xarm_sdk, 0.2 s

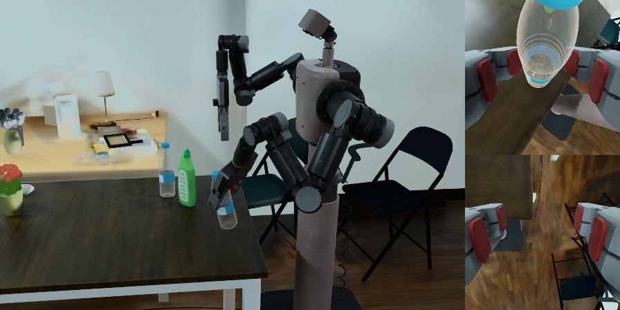R 336 -432 188, -1 -2 -100, -2 -100 2, 106. L 392 161 143, 14 -64 -76, -76 -56 33, 57. Camera 532 1773 896, -10 -93 -34, -99 11 0
right.set_servo_cartesian([336.2, -431.8, 187.9, 178.8, 0.7, -1.3])
right.set_gripper_position(850)
left.set_servo_cartesian([392.0, 160.9, 143.3, 156.3, -34.2, -39.4])
left.set_gripper_position(454)

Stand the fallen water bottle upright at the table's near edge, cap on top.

right.set_servo_cartesian([336.4, -431.8, 188.2, 178.8, 0.6, -1.3])
left.set_servo_cartesian([383.0, 169.6, 143.5, 164.2, -37.0, -51.6])
left.set_gripper_position(447)
